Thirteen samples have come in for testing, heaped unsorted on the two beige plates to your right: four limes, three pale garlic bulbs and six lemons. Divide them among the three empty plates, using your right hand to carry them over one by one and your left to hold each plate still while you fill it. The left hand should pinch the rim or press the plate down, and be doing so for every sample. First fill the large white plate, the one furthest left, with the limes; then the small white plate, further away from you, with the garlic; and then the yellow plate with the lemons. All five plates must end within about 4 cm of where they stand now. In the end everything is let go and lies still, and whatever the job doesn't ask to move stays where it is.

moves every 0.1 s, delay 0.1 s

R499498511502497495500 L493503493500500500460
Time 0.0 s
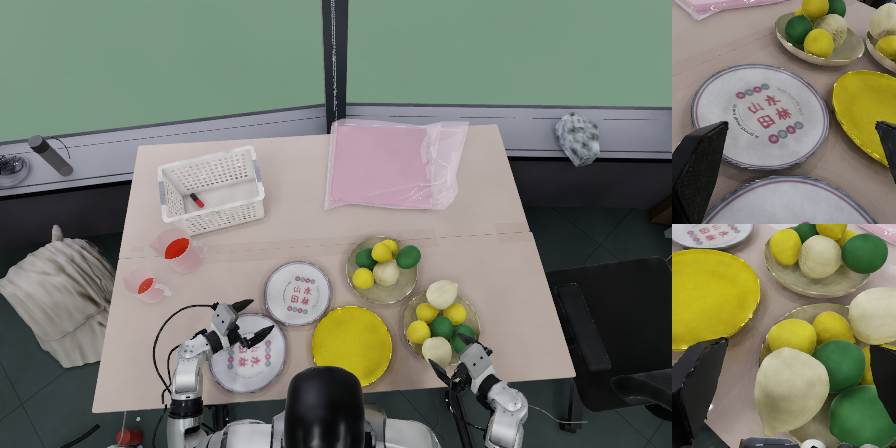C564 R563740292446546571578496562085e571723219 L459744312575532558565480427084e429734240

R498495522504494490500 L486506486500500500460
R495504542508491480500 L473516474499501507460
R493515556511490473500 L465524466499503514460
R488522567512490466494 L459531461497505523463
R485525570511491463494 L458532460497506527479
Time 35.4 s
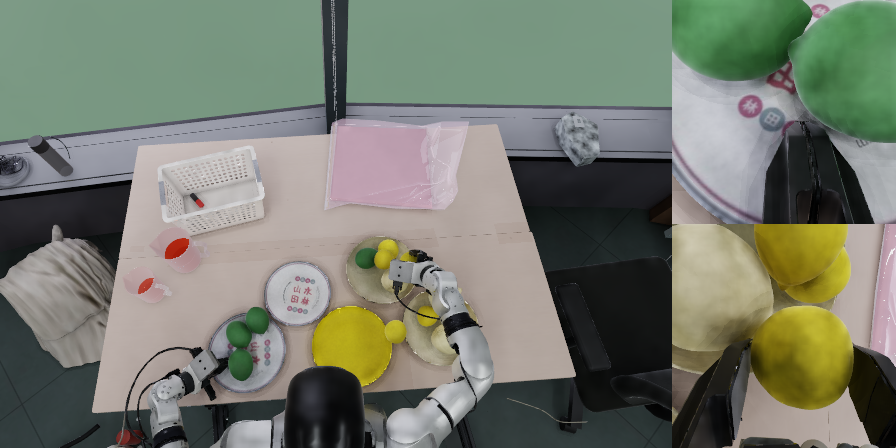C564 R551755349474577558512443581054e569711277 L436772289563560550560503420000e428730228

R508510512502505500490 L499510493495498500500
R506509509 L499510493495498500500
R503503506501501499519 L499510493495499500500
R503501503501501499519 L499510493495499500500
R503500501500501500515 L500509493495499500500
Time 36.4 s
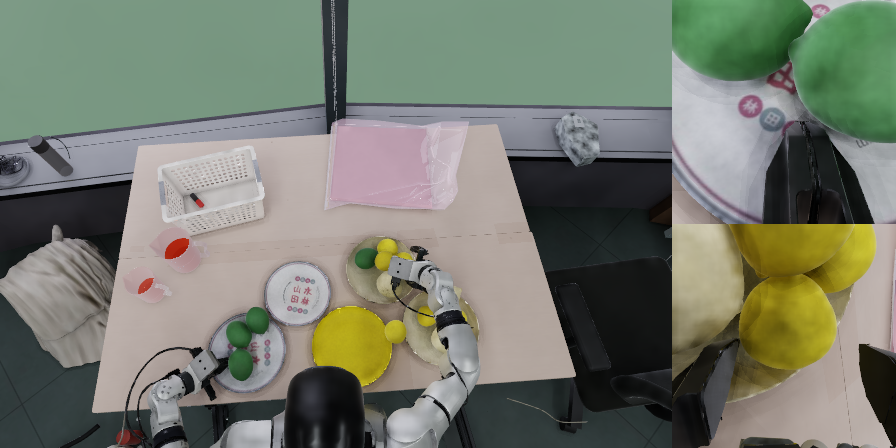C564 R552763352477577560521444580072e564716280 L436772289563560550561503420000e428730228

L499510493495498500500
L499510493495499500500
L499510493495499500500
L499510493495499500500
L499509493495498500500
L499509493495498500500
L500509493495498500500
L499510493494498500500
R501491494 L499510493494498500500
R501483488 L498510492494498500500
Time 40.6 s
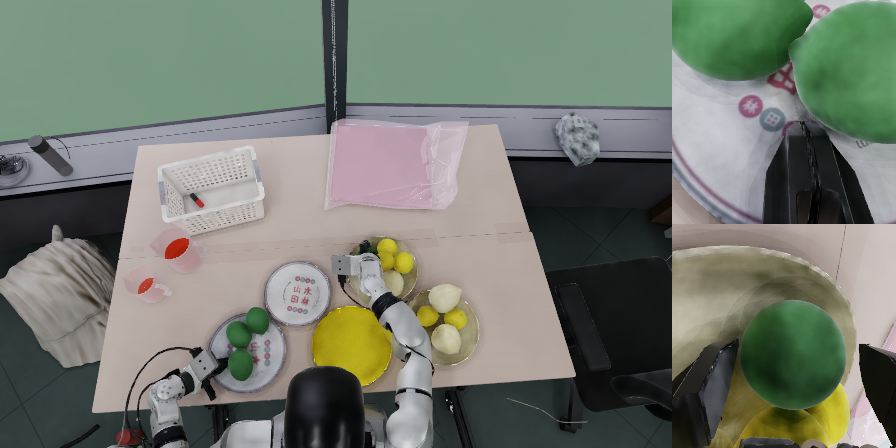C564 R523767357499583555497445583072e539716291 L436772289563560550560503420000e428730228

R503501503500501499464 L500509493495499500500
R502500501500500500477 L499509493495498500500
R501500500500500500479 L498510492494498500500
R495491498500499500479 L499510493495498500500
R491481497500500500479 L499510493495498500500
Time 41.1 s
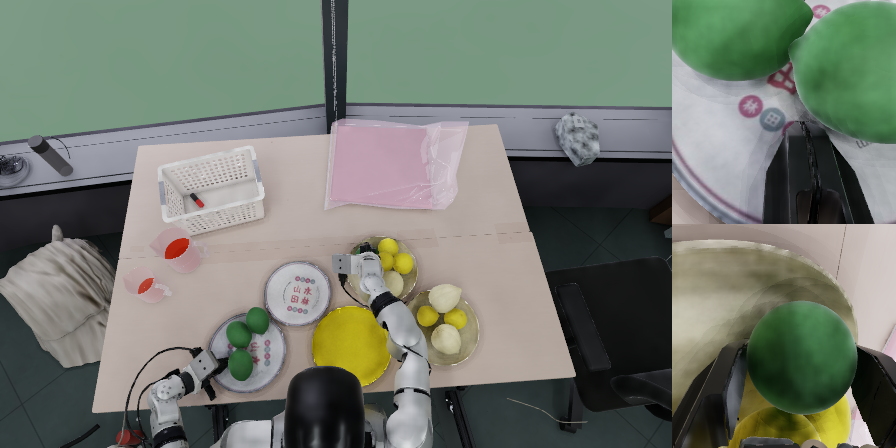C564 R524767358499583556497444583057e538715291 L436772289563560550560503420000e428730228

R477468487499498504490 L499510493495498500500
R467460479499497508490 L499510493495498500500
R454466461496494514490 L499510493494498500500
R445474447493492517490 L499510493495498500500
R442484439490490518490 L499510492495498500500
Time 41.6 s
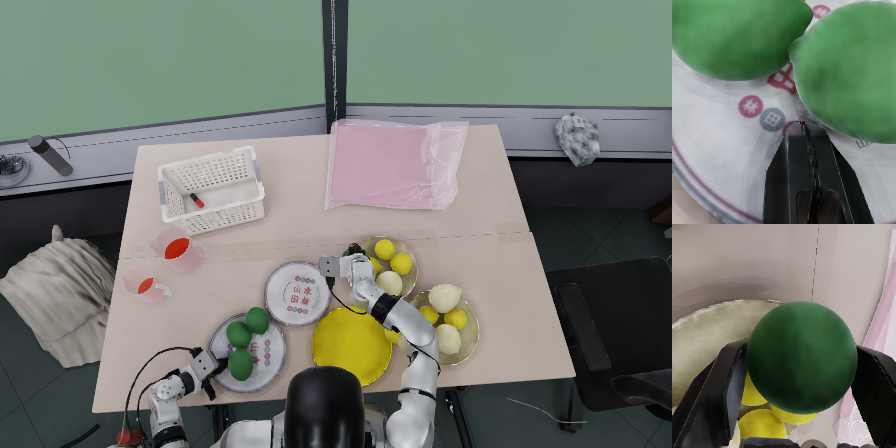C564 R512754350489583555498445583057e543711292 L436772289563560550560503420000e428730228

R443492435488489517490 L499510493495498500500
R445497435486488516490 L499510493495498500500
R444499435485487516490 L499510493494498500500
R446502437485487514490 L499510493494499500500
R446504437485487512490 L499510492494498500500
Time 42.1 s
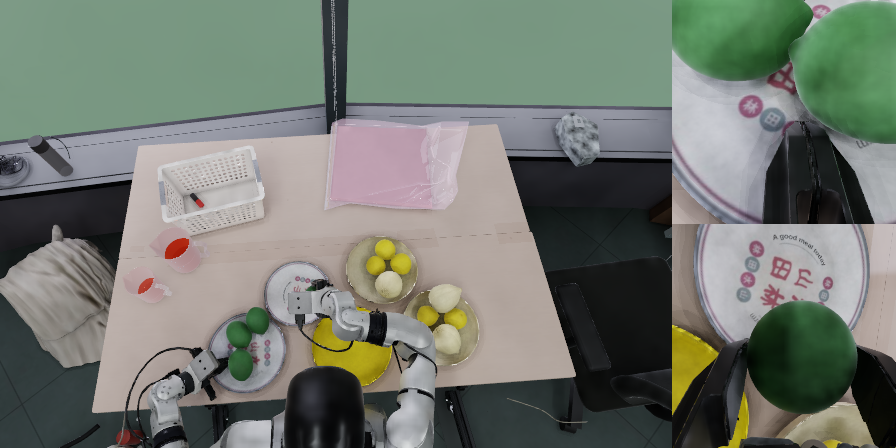C564 R487753323461585534494461592057e541716291 L436772289563560550561503420000e428730228

R448509439486488510490 L499510493495498500500
R450513442486489508490 L499510493495499500500
R458517452489490505490 L498510492495498500500
R464521462491492503490 L500509493495499500500
R476524477495494501490 L500509493495499500500
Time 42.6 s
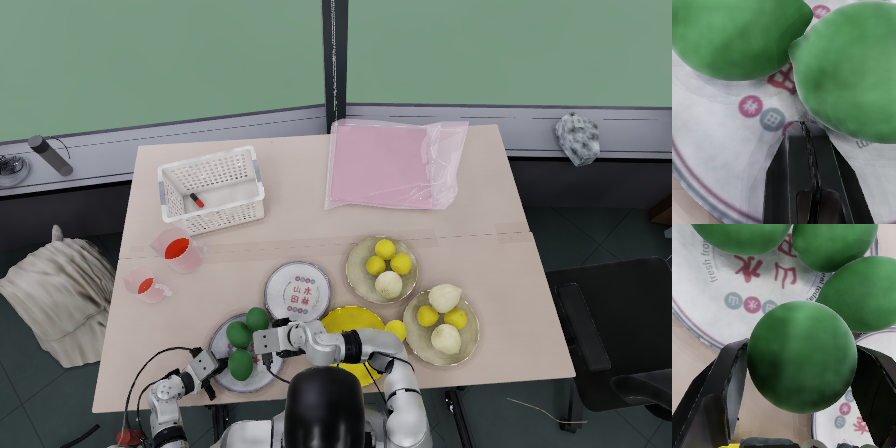C564 R465758298446583510482477596057e528724287 L436772289563560550560503420000e428730228

R482523488497496500490 L499510493494498500500
R489518497 L499510493494498500500
R492514497 L499510493494498500500
R498511497499499500514 L499510493495498500500
R502509497498500499513 L499510492495498500500
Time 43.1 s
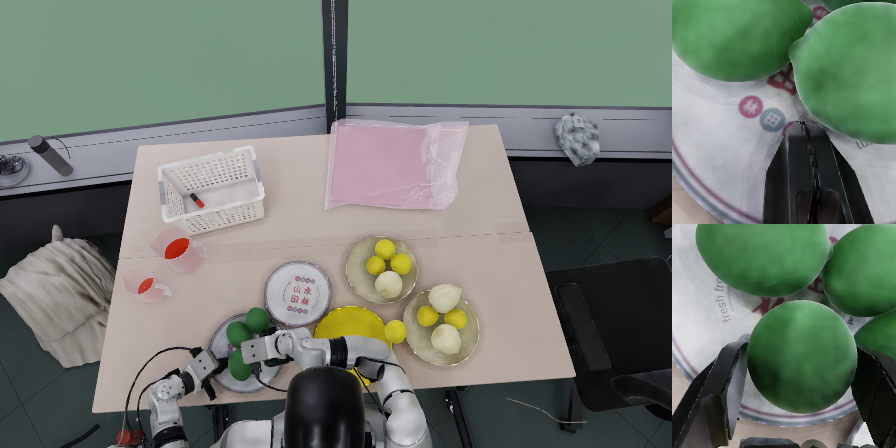C564 R457764295444583506478479595057e523727284 L436772289563560550561503420000e428730228

R503507496498500498510 L499510492495499501500
R499501496 L499510492495499500500
R499500496 L498510492494498500500
R498499495 L499510493495499500500
R498499495 L499510493495499500500
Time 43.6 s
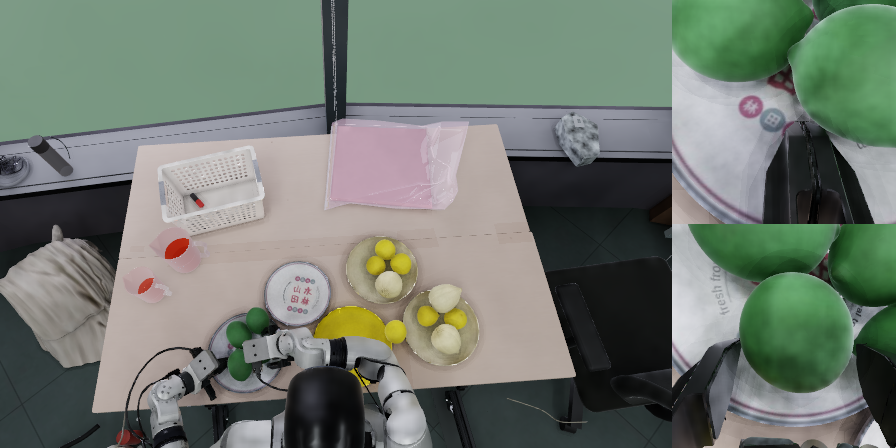C564 R458767296446584506479480596068e523728284 L436772289563560550561503421000e428730228

R498499495 L499509493495499500500
R498499495 L499509493495499501500
R498499495 L500509493495499501500
R498499495 L499510493494498501500
R498499495 L498510492494498500500
R499499496 L498510492494499500500
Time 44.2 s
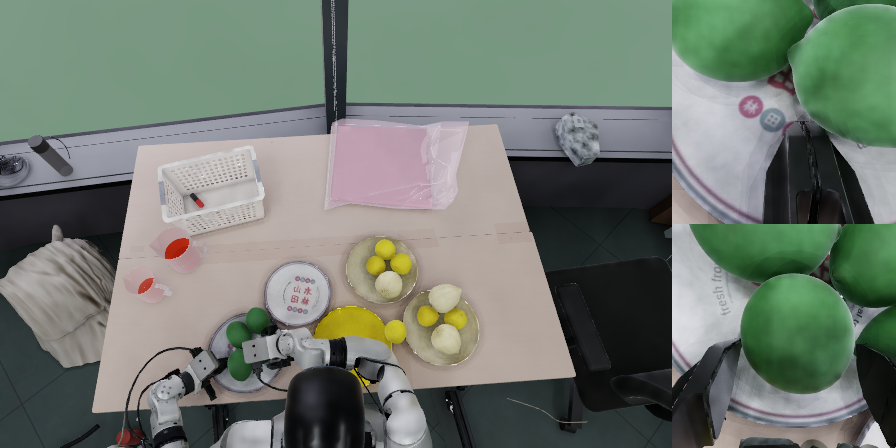C564 R458767295446584505479480596068e523728284 L436772289563560550561503421000e428730228

R499500497 L499510492495499500500
R500500497 L499509493495499500500
R500500498 L499509493495499501500
R500500498 L499509493495499500500
L499509493495499500500
L499510492495499500500
L499509493495499501500
R505492498 L499509493495498501500
